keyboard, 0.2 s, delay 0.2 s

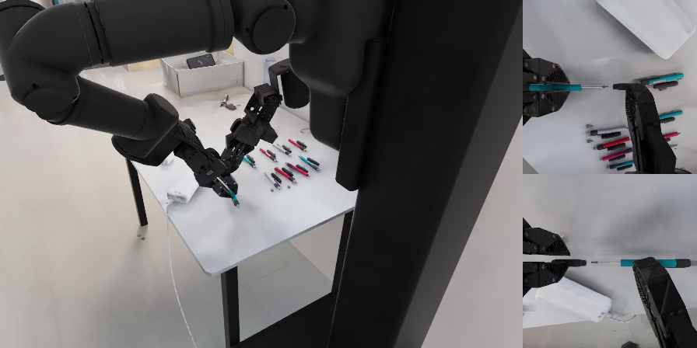R -105 563 908, -48 87 -15, -82 -50 -27, 10. L -76 560 792, 37 83 41, 83 -50 27, 11. Camera 617, 1 54 84, 100 -1 0

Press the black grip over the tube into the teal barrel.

R> r5 s5 i6 j2 x10 L> x11
